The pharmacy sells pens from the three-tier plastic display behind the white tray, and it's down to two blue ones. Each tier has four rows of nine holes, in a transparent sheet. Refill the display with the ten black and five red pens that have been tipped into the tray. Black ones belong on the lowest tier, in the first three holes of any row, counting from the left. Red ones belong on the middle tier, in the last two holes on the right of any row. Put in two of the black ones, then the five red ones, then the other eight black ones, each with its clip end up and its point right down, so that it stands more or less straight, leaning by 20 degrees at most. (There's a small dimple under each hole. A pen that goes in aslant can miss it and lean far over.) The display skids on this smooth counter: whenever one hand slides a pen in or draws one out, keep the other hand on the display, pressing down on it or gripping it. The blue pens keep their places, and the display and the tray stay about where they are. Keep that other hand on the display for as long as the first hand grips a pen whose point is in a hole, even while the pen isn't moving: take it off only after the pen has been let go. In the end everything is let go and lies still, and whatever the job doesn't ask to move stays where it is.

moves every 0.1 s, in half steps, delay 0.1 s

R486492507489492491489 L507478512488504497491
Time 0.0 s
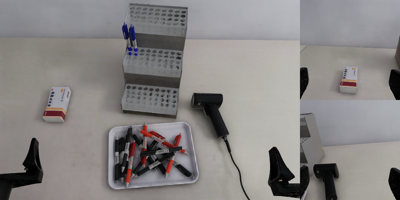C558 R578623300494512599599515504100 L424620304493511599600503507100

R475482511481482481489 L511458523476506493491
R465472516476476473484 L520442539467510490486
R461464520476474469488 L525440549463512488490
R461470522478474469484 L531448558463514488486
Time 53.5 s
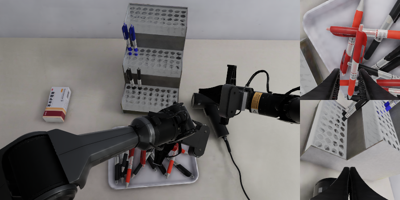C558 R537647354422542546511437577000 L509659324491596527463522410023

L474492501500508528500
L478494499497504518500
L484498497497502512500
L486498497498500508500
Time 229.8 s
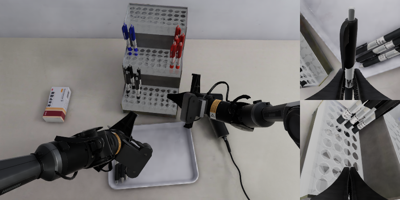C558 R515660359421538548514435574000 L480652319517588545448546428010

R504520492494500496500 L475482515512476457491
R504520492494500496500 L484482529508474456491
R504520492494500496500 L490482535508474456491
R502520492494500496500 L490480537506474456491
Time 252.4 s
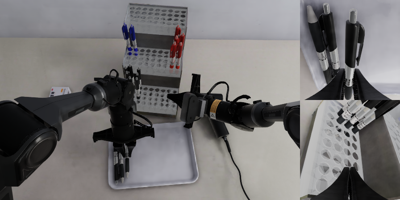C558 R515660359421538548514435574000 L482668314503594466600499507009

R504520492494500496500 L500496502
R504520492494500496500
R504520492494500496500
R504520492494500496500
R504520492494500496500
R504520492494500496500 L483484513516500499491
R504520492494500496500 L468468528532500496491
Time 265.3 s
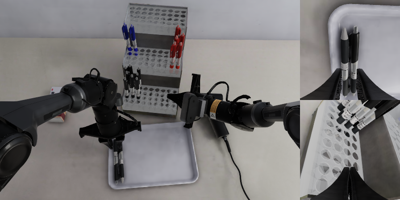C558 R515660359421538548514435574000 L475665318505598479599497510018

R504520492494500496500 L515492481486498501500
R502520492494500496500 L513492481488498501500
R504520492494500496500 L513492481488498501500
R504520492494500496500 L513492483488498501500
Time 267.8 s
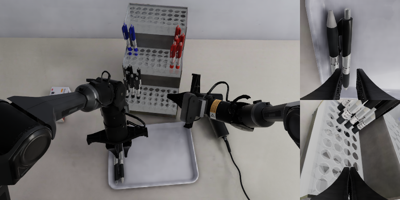C558 R515660359421538548514435574000 L478671314505594466599500513018

R504520492494500496500 L500518498
R504520492494500496500 L500518498
R504520492494500496500 L500520496
R504520492494500496500 L500522494
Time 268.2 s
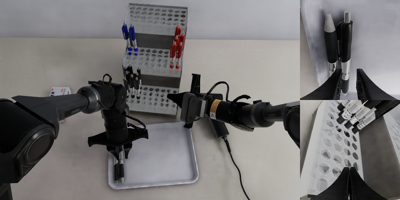C558 R515660359421538548514435574000 L478673314505594466599500514018

R504520492494500496500 L498516496
R504520492494500496500 L498512498
R504520492494500496500 L498508500
R504520492494500496500 L498506500
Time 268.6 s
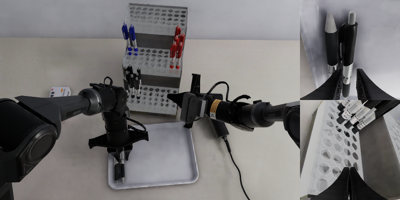C558 R515660359421538548514435574000 L478674313505594467599500514018

R504520492494500496500 L498506500
R504520492494500496500 L496506500
R504520492494500496500 L498506500
R504520492494500496500 L498504500
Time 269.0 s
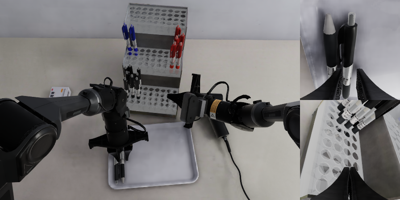C558 R515660359421538548514435574000 L478675313505594467599499513018

R504520492494500496500
R504520492494500496500
R504520492494500496500
R504520492494500496500
R504520492494500496500
R504520492494500496500
R504520492494500496500 L498500500498500502482
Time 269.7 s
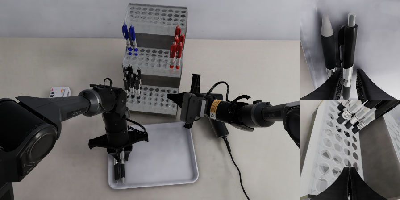C558 R515660359421538548514435574000 L478675313505594467599499513018

R504520492494500496500 L500500500498500502482
R504520492494500496500 L500498500498500502491
R504520492494500496500 L500498500500500500491
R504520492494500496500 L500498500500500500491
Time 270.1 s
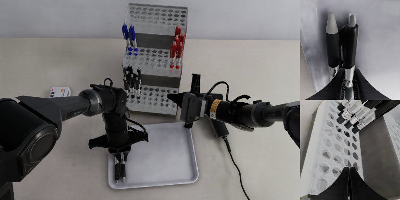C558 R515660359421538548514435574000 L478675313505594467599499513009

R504520492494500496500 L500486500
R504520492494500496500 L500472502
R504520492494500496500 L500452502
R504520492494500496500 L500434502
R504520492494500496500 L500446504
R504520492494500496500 L500466504
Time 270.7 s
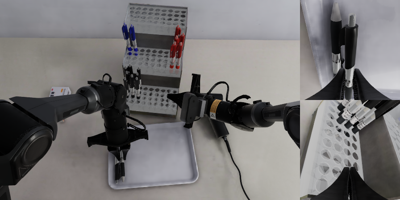C558 R515660359421538548514435574000 L478669312504594466599500512009

R504520492494500496500 L502482504
R504520492494500496500 L502486504
R504520492494500496500 L502488504
R504520492494500496500 L502490504
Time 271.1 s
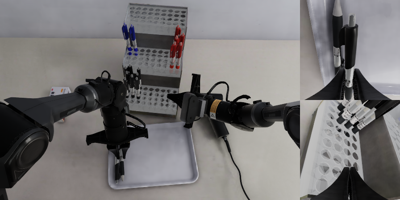C558 R515660359421538548514435574000 L478668313504594466599500512009

R504520492494500496500 L502494502
R504520492494500496500
R504520492494500496500
R504520492494500496500
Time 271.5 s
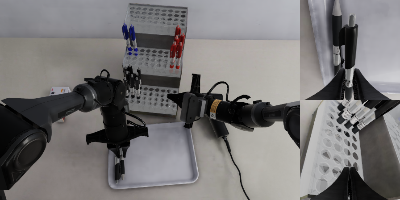C558 R515660359421538548514435574000 L478667313505594467599499512009

R504520492494500496500
R504520492494500496500
R504520492494500496500
R504520492494500496500 L497498518516502495491
R504520492494500496500 L496496536532504492491
R504520492494500496500 L495492550543508488491
R504520492494500496500 L493492558549510487491
R504520492494500496500 L493488558549510487491
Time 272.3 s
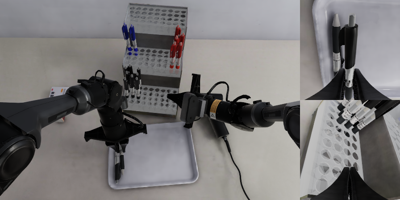C558 R515660359421538548514435574000 L478665318509598484599492509009

R504520492494500496500 L493484560549510487491
R504520492494500496500 L493478558549510487491
R504520492494500496500 L493472558551512487491
R504520492494500496500 L491472557551512489491
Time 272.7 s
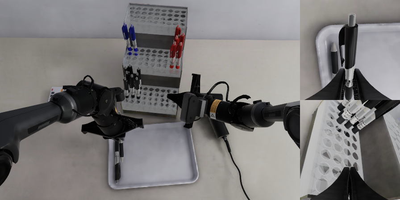C558 R515660359421538548514435574000 L477661327516598510599484501010

R504520492494500496500 L491476555552514491491
R504520492494500496500 L491480551552516493491
R504520492494500496500 L491480549552516493491
R504520492494500496500 L490476545552516493491
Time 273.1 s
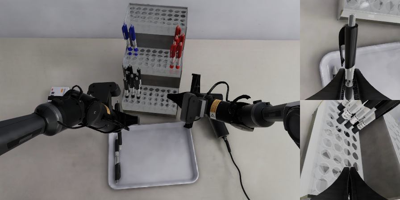C558 R515660359421538548514435574000 L476658333521593531598481490010

R504520492494500496500 L492472542552518495491
R504520492494500496500 L496466536552518495491
R504520492494500496500 L498462530552520495491
R504520492494500496500 L501458526552520493491
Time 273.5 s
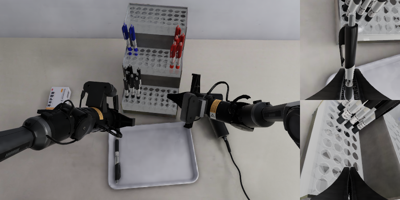C558 R515660359421538548514435574000 L475654338529579553595483474010

R504520492494500496500 L505456524552520493491
R504520492494500496500 L514456527552520493491
R504520492494500496500 L520456531552522493491
R504520492494500496500 L526454531552522493491
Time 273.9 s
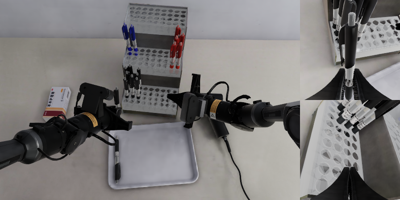C558 R515660359421538548514435574000 L477647342539562568591488459010

R502520492494500496500 L530456528550522493491
R504520492494500496500 L531464524546522493491
R504520492494500496500 L531468522544520494491
R504520492494500496500 L532482526532514494491
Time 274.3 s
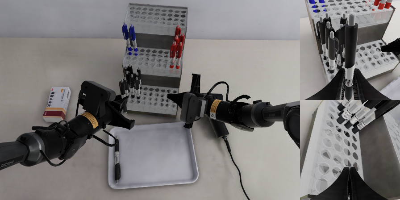C558 R515660359421538548514435574000 L482641346550542576584496446010

R504520492494500496500 L528492528522508497491
R504520492494500496500 L524500531514504497491
R504520492494500496500 L520498527512504497491
R504520492494500496500 L515496523508502498491
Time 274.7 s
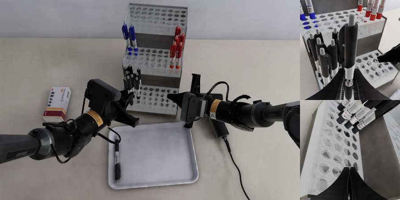C558 R515660359421538548514435574000 L486641350553536577582499443010

R504520492494500496500 L513498521506500498491
R504520492494500496500 L513498519
R504520492494500496500 L513502519
R504520492494500496500 L513502517
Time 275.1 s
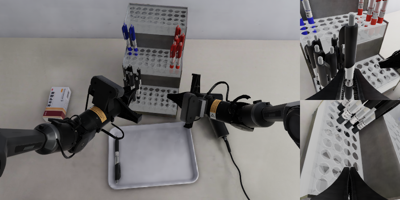C558 R515660359421538548514435574000 L487641352554535577582500443010

R504520492494500496500 L511504517
R504520492494500496500 L507504512
R504520492494500496500 L504504508
R504520492494500496500 L502502506
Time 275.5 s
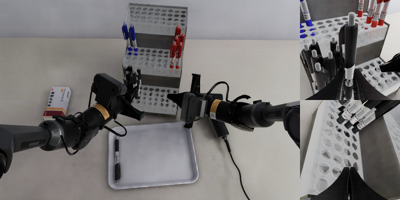C558 R515660359421538548514435574000 L489641354554534577582500443010

R504520492494500496500 L502502504
R504520492494500496500 L502504504
R504520492494500496500 L502504504
R504520492494500496500 L502500504
R504520492494500496500 L502496504
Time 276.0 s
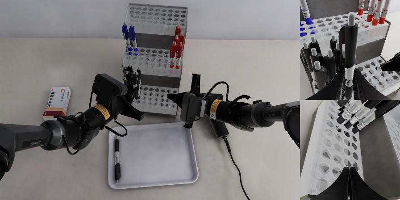C558 R515660359421538548514435574000 L489642355553535577582500443010

R504520492494500496500 L502494502
R504520492494500496500 L502496500
R504520492494500496500
R504520492494500496500
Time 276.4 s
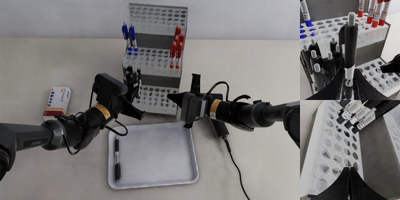C558 R515660359421538548514435574000 L489641355554533578582500443010

R504520492494500496500
R504520492494500496500
R504520492494500496500 L498508498
R504520492494500496500 L498514498
R504520492494500496500 L498522498
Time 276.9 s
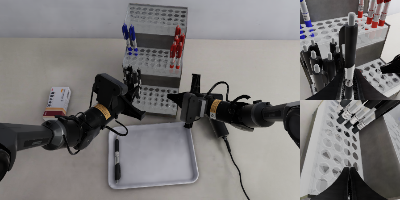C558 R515660359421538548514435574000 L489642355554533578582500443010

R504520492494500496500 L498530496498500502491
R504520492494500496500 L496536494
R504520492494500496500 L496540494
R504520492494500496500 L498540496
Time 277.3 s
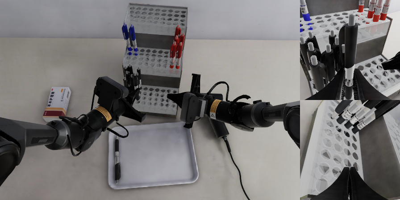C558 R515660359421538548514435574000 L489646355554533578582500443010

R504520492494500496500 L498536496
R504520492494500496500 L498530496
R504520492494500496500 L496526494
R504520492494500496500 L496522494
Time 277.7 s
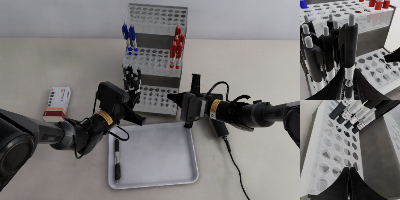C558 R515660359421538548514435574000 L489651355554533578582500443009

R504520492494500496500 L498522494
R504520492494500496500 L498522496
R504520492494500496500 L498524496
R504520492494500496500 L496518496
